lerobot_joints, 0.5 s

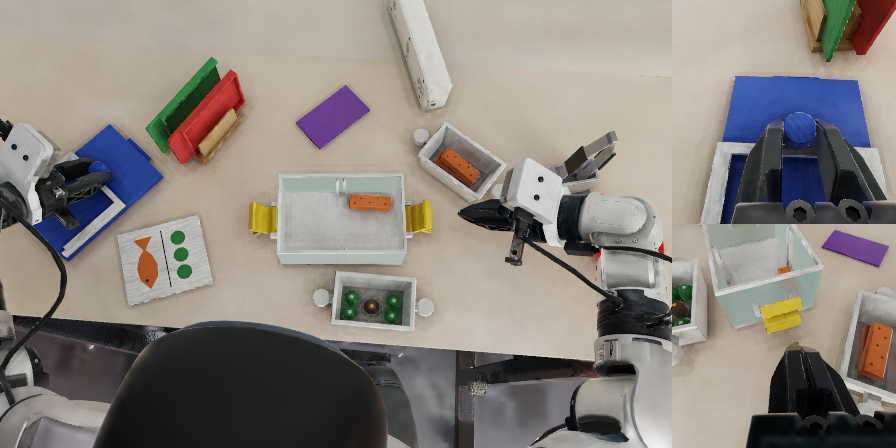R joints -39 -53 24 32 28 -5 78, 307 -147 61, 11 80 -58, 99 -13 0, 0. L joints -15 53 17 30 -13 15 -66, 299 321 27, 68 -44 -59, -53 -85 1, 20. Camera 76 -27 682, 30 5 -95, 17 -99 0
{"right_j1.pos": -39.2, "right_j2.pos": -53.4, "right_j3.pos": 23.6, "right_j4.pos": 32.0, "right_j5.pos": 28.0, "right_j6.pos": -4.8, "right_j7.pos": 78.1, "right_grip.pos": 0, "left_j1.pos": -15.2, "left_j2.pos": 52.7, "left_j3.pos": 17.1, "left_j4.pos": 29.9, "left_j5.pos": -12.8, "left_j6.pos": 14.6, "left_j7.pos": -65.9, "left_grip.pos": 25}

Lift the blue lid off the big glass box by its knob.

{"right_j1.pos": -39.2, "right_j2.pos": -53.4, "right_j3.pos": 23.6, "right_j4.pos": 32.0, "right_j5.pos": 28.0, "right_j6.pos": -4.8, "right_j7.pos": 78.1, "right_grip.pos": 0, "left_j1.pos": -15.1, "left_j2.pos": 53.1, "left_j3.pos": 17.1, "left_j4.pos": 30.0, "left_j5.pos": -12.7, "left_j6.pos": 14.4, "left_j7.pos": -65.6, "left_grip.pos": 53}
